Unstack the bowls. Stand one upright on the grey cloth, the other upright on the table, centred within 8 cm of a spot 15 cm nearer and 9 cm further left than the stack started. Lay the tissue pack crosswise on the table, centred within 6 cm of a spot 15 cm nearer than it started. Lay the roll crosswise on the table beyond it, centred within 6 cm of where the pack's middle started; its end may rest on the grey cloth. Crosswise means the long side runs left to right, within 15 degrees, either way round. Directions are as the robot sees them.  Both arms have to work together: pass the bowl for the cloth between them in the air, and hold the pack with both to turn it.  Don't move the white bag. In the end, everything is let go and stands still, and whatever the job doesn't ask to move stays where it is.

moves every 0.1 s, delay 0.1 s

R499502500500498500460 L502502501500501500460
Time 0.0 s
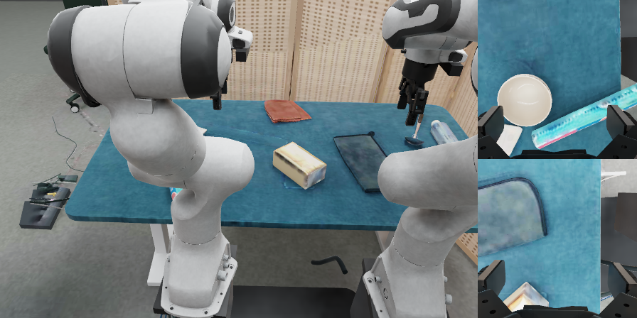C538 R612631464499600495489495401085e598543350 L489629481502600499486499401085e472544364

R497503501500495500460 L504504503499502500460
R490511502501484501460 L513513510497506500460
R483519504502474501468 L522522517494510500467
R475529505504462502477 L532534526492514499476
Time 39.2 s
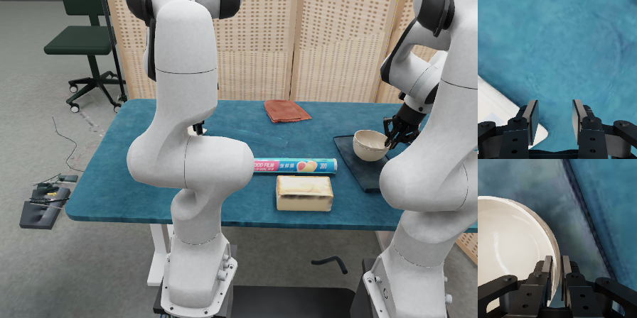C538 R626682503474596507592527471007e607543420 L467678519509598483541481411030e477543436

R508508503501498498493 L500496489
R507508503501498498493 L499495491
R507507503 L499495492
R506506504 L499495492
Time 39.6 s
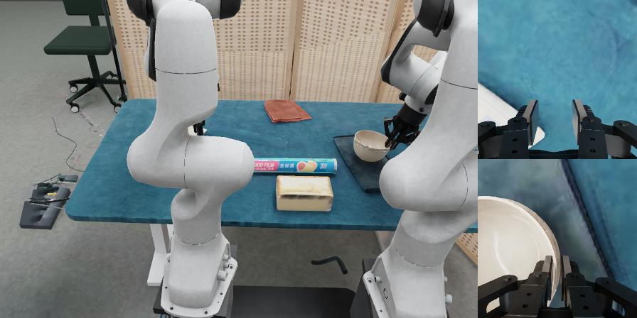C538 R627683503474596507592527471007e607543420 L467678518509598482539480410030e477543436

R505506504 L500495493
R505505504 L500495494
R505506503 L500495494
R506506503 L500495495
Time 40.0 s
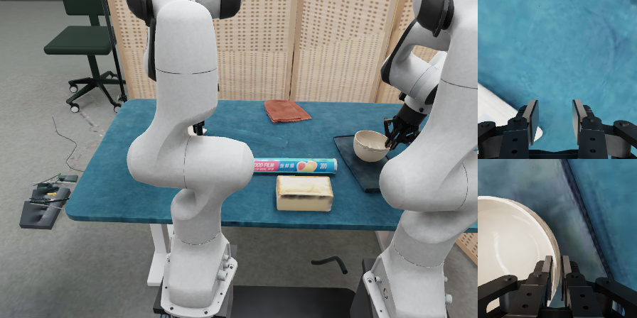C538 R627683503474596507592527472007e607543420 L467678517509598481539479410030e477543435

R506506503 L500497497
R506505503 L500498498
R506505503
R505505503
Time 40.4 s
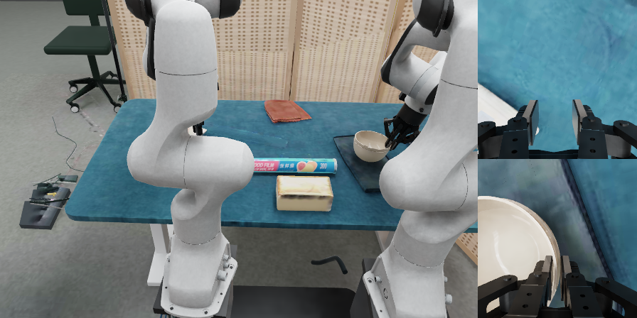C538 R627683503474596507592527472007e607543420 L467677516509598481539479410030e477543434

R505505503
R505505503
R505505503
R504504502
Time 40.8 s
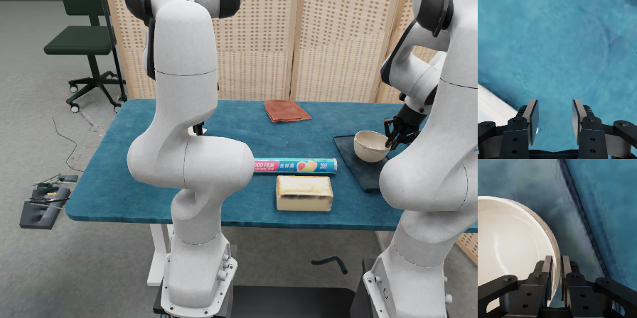C538 R627684503475597507593526472007e607544421 L467677515509598481539479410030e477543434

R502503502
R501501501
hold
hold
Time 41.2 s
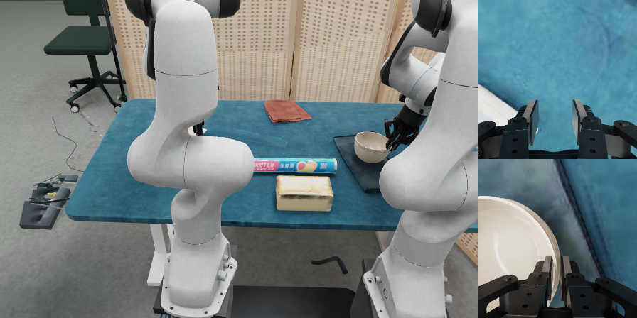C538 R628684503476597507593525473007e607544421 L467677515509598481539479410030e477543434

hold
R501496501
R501493501
R494481502
R488470503
R466467506500500499493
R446467509
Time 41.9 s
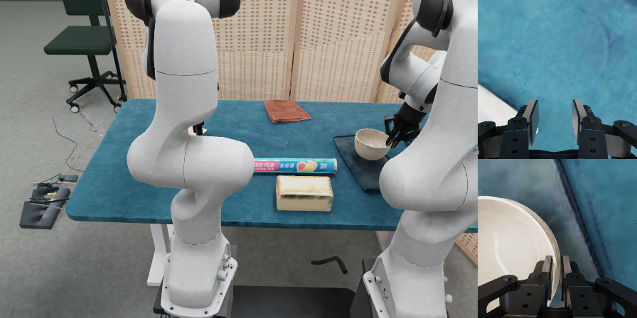C538 R627680506477597509593525474007e606543420 L467677515509598481539479410030e477543434

R424476512500501499493
R413485512
R410493512499501498493
R413497513500501497493
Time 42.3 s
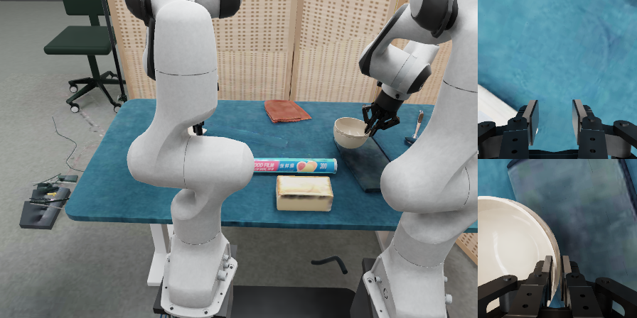C538 R606675512476597510593526474007e602542416 L467677515509598481539479410030e477543434

R417498515500502496493
R420499519501502496493
R421502523501502496493
R421504525501502496493
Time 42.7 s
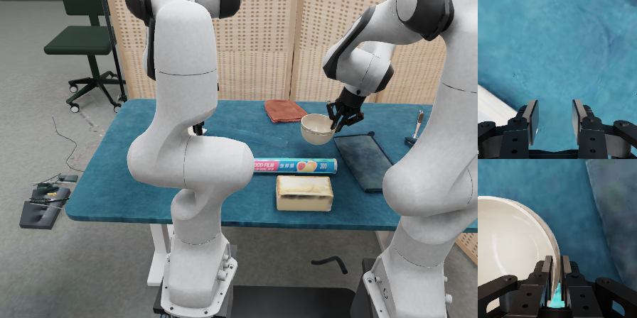C538 R579674516477597511594525475007e596542418 L467677515509598480539478410030e477543434

R430511524501502496493
R439516522501502496493
R461522517500502497493
R479526513500503497493
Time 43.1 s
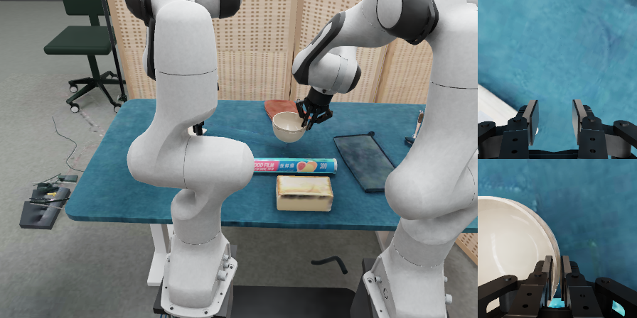C538 R557676521479597512594524476007e589546423 L467677516509598481539479410030e477543434

R494528510500503497493
R500527507500503498493
R501525505 L505500502500498500500
R499522504 L510499503500496500500
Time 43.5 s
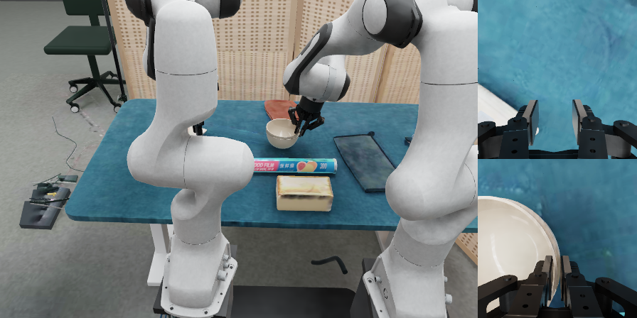C538 R554684523481597512594522475007e586550429 L467677516509598481539479410030e477543434

R498516504 L529496509500488500500
R499511504 L547493514500479500500
R499505504 L569490520500470500500
R499504503 L582488524500465500500
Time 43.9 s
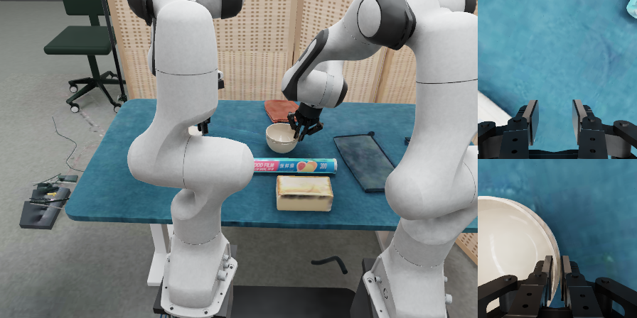C538 R554689524481597512594522473007e585552432 L476676519511598482551479417030e479543434

R500504502501500499523 L588487526500462499500
R500504502501499499523 L589488527500460499500
R500504502500499499521 L586492528500459499500
R500503501500499499512 L583495528500459499500
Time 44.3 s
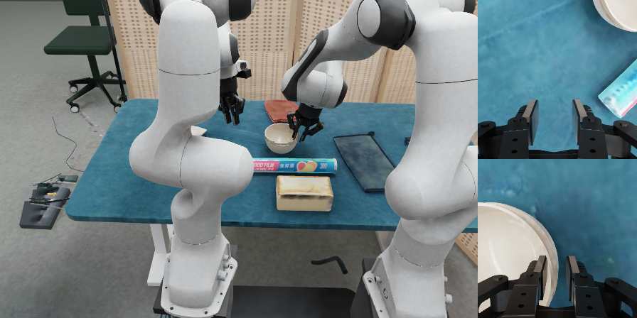C538 R554689524481597512594522473022e585553432 L499672525516598487575479437030e484543435

R500502502 L570500525500465499500
R500502501 L557504521500470499500
R500499501 L536505515500479499500
R501496501499500500500 L520505511500486499500
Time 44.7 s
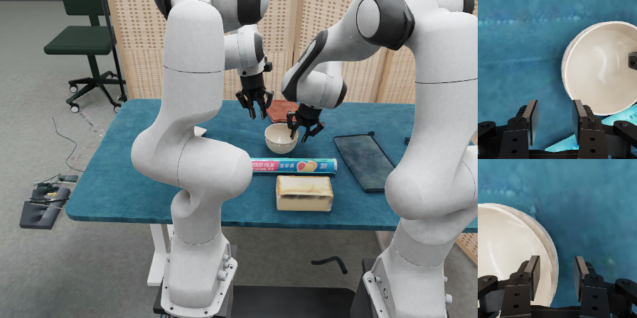C538 R554689524481597512594522473030e585553433 L520671531519598492591480463030e489545438

R503489500496500500500 L508502507501491499500
R504483499494500500500 L504500506501493499500
R505482498493500500500 L503498504501495498500
R506482497494500500500 L504498503501496498500
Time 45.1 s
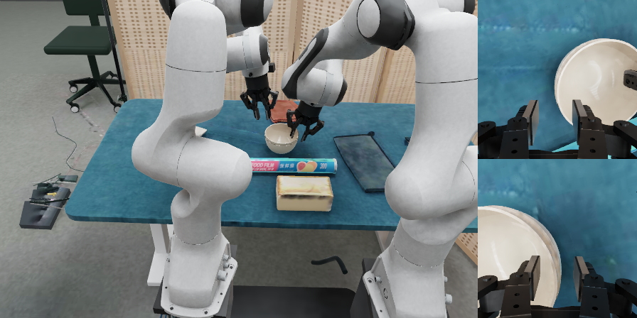C538 R553688525480597510594522473030e585553433 L523672532518598493593480469030e491546439

R506486496496500499500 L503498503501496498500
R506491495497500498500 L503498502501496498500
R505494494497500498500 L503498502501496498500
R505495493497500498500 L503499502501496499500
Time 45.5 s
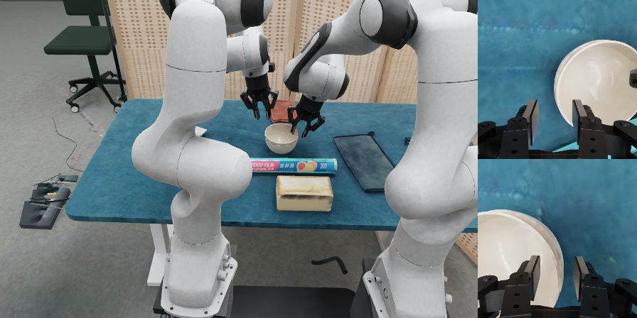C538 R554685525479597508593523473030e586552432 L523672533519598493593480469030e491546439

R505495494498500498500 L503499502501496499500
R505495494498500498500 L503499502501497499500
R505495494498500498500 L503499502501497499500
R505495494498500498500 L503499502501497499500
R505495494498500498500 L503499502501497499500
R505495494498500498500 L503499502501497499500
R504495495 L503499502501497499500
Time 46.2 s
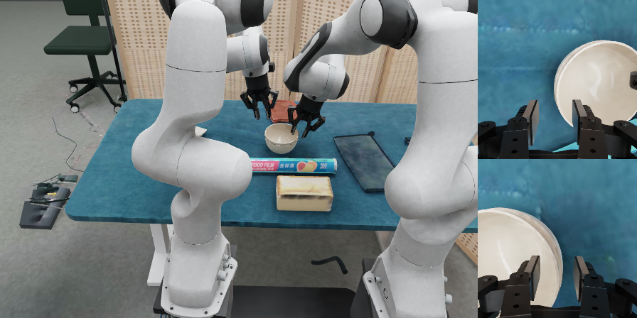C538 R554685525479598507594522473030e586552432 L523672533519598493593480470030e491546439

R503496496 L503499501500497499500
R501497496 L503499500
R500499496 L502499500
R500500496
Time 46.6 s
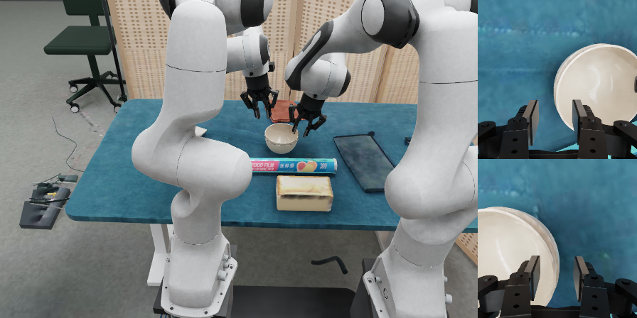C538 R555684525480598506594521473030e586551431 L523672533519598494594480471030e491546439

R500501496
R500501496
R500501497
R500501497
R500500497
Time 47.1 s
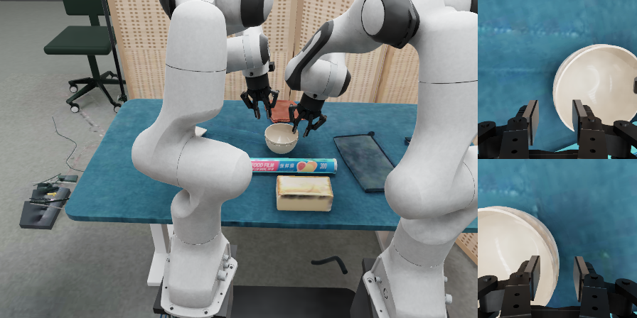C538 R555684525480598506594521473030e586551431 L524672533519598494594480472030e491546439

R500500497
R500501497
R500500497
R500500497
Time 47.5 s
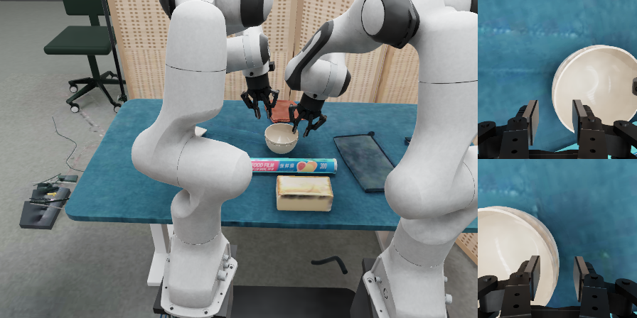C538 R555684525480598506594521473030e586551431 L524672533520598494594480472030e491546439

R500500497
R500500497
R500500497 L500500497502500499500
R500500497 L499500495503500499500
R500500497 L498503493505500498500
L497506489506501498500
L498512489505502498500
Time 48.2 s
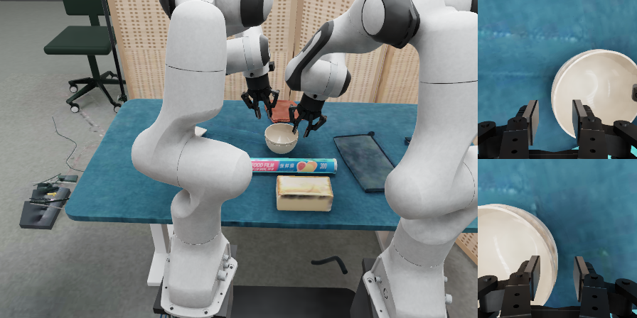C538 R555684524480598506594521472030e586551431 L524673534521598497594479473030e491546439

L499517489503502499500
R498500500501500501500 L501522491502502500500
R497500500502500501500 L503527494502502500500
R494500500504500503500 L503528496502503500500
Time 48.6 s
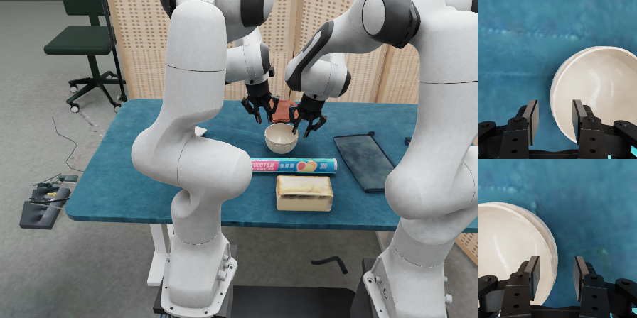C538 R555684523480598506594521472030e586551430 L525677532522598499594479473030e492547440

R491500500506500504500 L503528497501503500500
R489500500507500506500 L501520498
R490501500508499506500 L499512499
R493501501507499505500 L499505500
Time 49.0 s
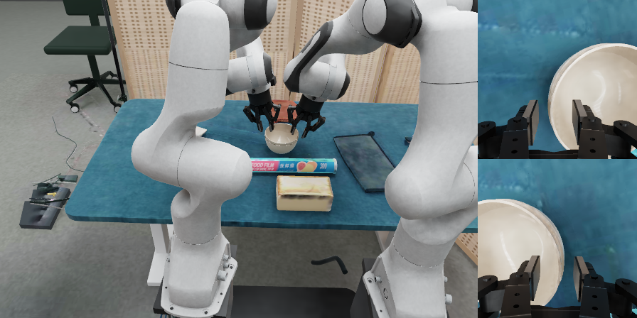C538 R553684523478597509593524472030e586550430 L526685531522598499594479473030e493549443

R498500502505499504500 L498502501
R500500503504499503500 L499501501502502500470
R501499504503499502500 L499501500501502500470
R500499504503499502500 L499501500501501500474
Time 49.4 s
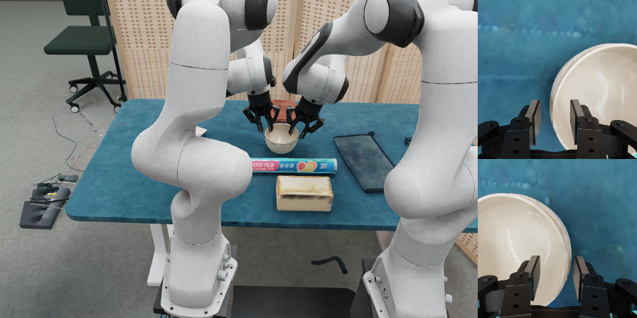C538 R552684522476596512593527473030e587550429 L526685531522598500594479472017e494550444

R500500504503499502500 L499501499501501500483
R497500504503499502500 L499501499501501500492
R495500505503499502500
R493500505503500502500
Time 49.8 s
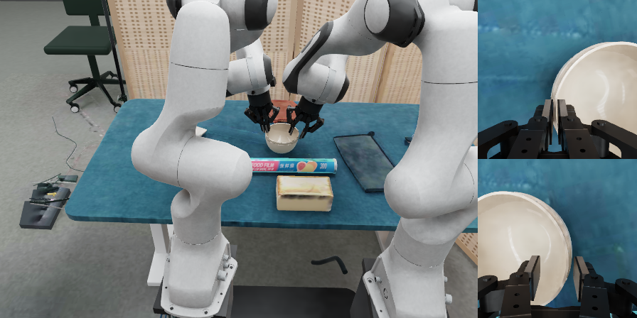C538 R551684522475596512593527473030e587550429 L526685531522598500594479472005e494550444

R492500506503500502500
R493501507503500501500
R495501507 L499501498
R495501507 L499499498
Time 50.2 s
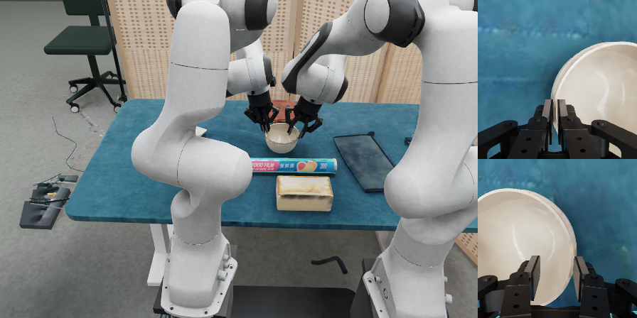C538 R550683522475596512593527474030e587550429 L526685532522598500593479471005e494550444

R495501507 L499497498
R495501507 L499494498
R495501507 L499490498
R495501507 L499486498
R496501506 L500483497
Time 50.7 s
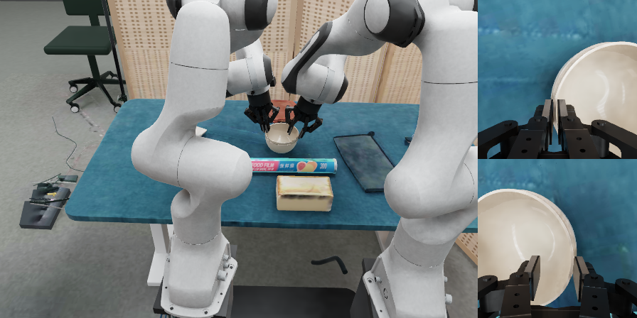C538 R550683523475596513593527474030e587550429 L526685532522598501593479471005e493550444

R496502505 L500481497
R497503503 L501480495
R497504502 L501481494
R498504501 L501483493
